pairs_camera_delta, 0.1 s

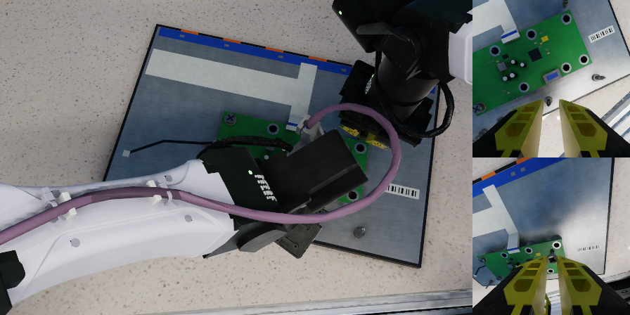R 161 -33 698, -7 34 94, 88 46 -10, 13. L 67 60 686, 26 7 96, 79 56 -25, 22. Camera 711, 2 -37 -93

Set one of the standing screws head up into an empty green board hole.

R: position x=+2 y=+2 z=+5 rotation rx=-0.9 ry=+1.1 rz=-0.5 grip=-13 | L: position x=-8 y=+10 z=+16 rotation rx=-1.4 ry=-4.2 rz=+2.2 grip=+1
